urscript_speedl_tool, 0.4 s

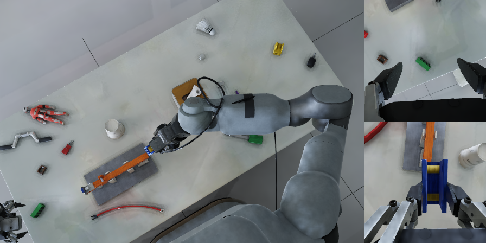R -88 1180 214, -41 91 -7, -57 -19 80, 33. L -517 1179 -33, 22 97 11, 18 8 -98, 80. Camera 1365, 0 97 24, 100 0 0

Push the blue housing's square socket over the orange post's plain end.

speedl(in_tool([-0.027, -0.011, 0.062, 0.25, -0.18, 0.22]), a=5) # right
rq_move(255) # right
speedl(in_tool([0.000, 0.002, 0.000, 0.00, 0.00, 0.01]), a=5) # left
rq_move(50) # left
